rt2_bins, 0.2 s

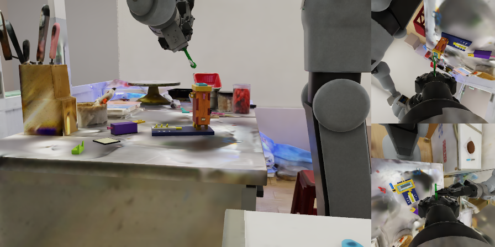R 444 81 291, 0 46 -89, 8 89 46, 10. L 436 97 272, -5 -95 -30, 86 11 -50, 8. Camera 256 1110 236, 17 -97 -18, -99 -17 0

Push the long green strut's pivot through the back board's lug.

0 128 128 128 128 128 128 192 128 128 128 128 128 128 255
